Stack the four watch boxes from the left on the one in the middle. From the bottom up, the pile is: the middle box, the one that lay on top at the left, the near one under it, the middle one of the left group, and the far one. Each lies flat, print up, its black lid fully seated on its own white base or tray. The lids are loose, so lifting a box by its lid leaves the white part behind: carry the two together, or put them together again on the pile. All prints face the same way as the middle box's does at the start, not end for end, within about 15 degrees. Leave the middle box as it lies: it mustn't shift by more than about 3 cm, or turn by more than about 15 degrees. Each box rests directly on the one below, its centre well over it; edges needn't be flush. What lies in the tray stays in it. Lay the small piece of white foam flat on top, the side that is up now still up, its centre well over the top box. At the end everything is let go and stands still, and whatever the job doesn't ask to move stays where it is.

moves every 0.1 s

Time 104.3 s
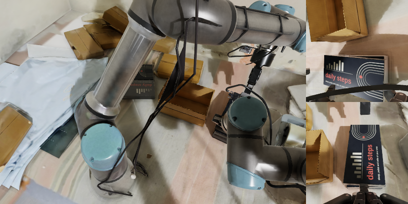C548 R568655356523585547585506448001 L594650393474586456546551573087

R481417502489477502500 L446416520503477497500
R477421504486471502500 L430421525505470496500
R473432507484465501500 L415433528505464496500
R471442511482461501500 L405444530506460496500
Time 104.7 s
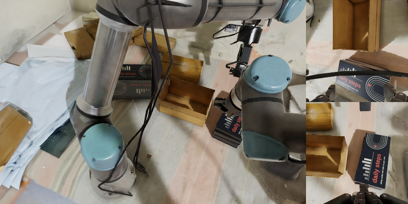C548 R562634357511591541595502469001 L578629400487588455528547584087

R470453516482458499500 L398455530507457496500
R470461521481456498500 L393464529507455497500
R469471529482454496500 L389473527508453497500
R467478534482452494500 L387479525508452498500
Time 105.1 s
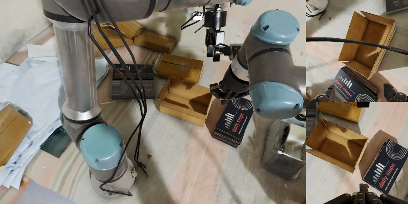C548 R555624362500596528600499504001 L553619408506591459497541591087

R465485542483451492500 L385486523508450499500
R464490548484450490500 L384491521508449500500
R461496557486448489500 L384497519507447501500
R458501564488447488500 L383501517507446502500
